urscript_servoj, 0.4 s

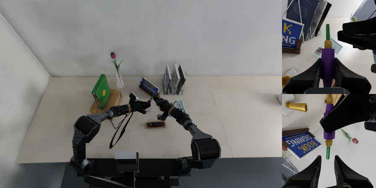R joints 6 86 -36 -56 -38 -84, 377 -143 208, 75 58 -33, -12 61 79, 25. L joints -34 115 -62 55 -42 -63, 364 -87 162, 35 -88 -31, -77 -46 45, 22. Camera -100 -24 1043, 53 -2 -85, -2 -100 1
servoj([0.1077, 1.4956, -0.6308, -0.9830, -0.6584, -1.4650]) # right
rq_move(192) # right
servoj([-0.5985, 2.0013, -1.0873, 0.9552, -0.7333, -1.0998]) # left
rq_move(198) # left

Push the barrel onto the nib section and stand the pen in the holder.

servoj([0.1159, 1.4895, -0.6280, -0.9639, -0.6356, -1.4230]) # right
rq_move(139) # right
rq_move(255) # left
